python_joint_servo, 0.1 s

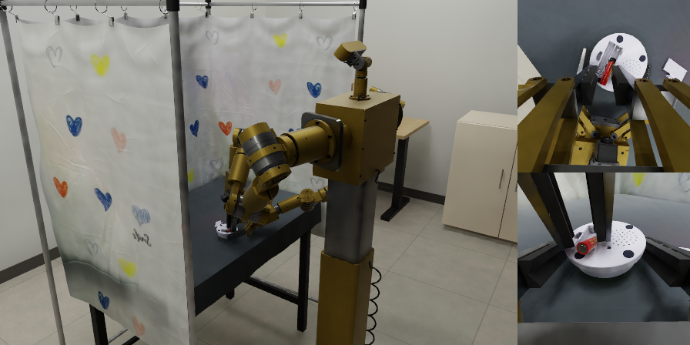R joints 112 -107 -116 -47 45 6 -51, 394 200 19, 58 75 -32, 79 -61 -1, 85. L joints 42 104 -51 -89 -21 133 -132, 364 191 55, 8 3 -100, 90 -43 6, 20. Camera -675 1445 875, 55 -76 -34, -81 -59 0
right.servo_j([1.963, -1.860, -2.024, -0.821, 0.793, 0.113, -0.898])
right.gripper.move(0.085)
left.servo_j([0.732, 1.810, -0.887, -1.562, -0.364, 2.324, -2.298])
left.gripper.move(0.020)

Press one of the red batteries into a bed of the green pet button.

right.gripper.move(0.044)
left.servo_j([0.733, 1.809, -0.887, -1.572, -0.364, 2.326, -2.297])
left.gripper.move(0.026)
